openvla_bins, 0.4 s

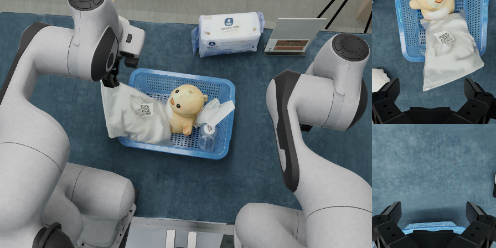R 306 -37 1037, 0 33 95, -19 93 -32, 85. L -177 -150 1049, 3 27 96, -21 94 -26, 85. Camera 1288, 0 -29 -96

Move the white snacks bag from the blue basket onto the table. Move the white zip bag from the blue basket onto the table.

113 127 135 145 102 107 135 111 129 139 101 132 101 210
